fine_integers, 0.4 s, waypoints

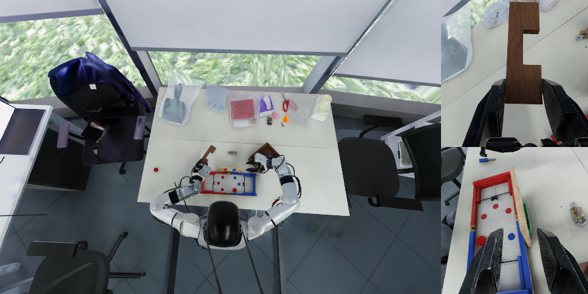R 300 -123 149, -2 86 -52, 97 -12 -22, 33. L 321 120 113, 90 -17 -39, -36 -81 -46, 36. Camera 70 26 1122, 32 0 -95, 5 -100 1
29987,-12284,14903,-17426,-13615,-7479,3344,32116,12009,11295,-23228,8651,-16167,3555

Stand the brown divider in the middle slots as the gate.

30383,-7763,17091,-17094,-15790,-4967,3290,30467,10767,13967,-20254,11140,-17702,0
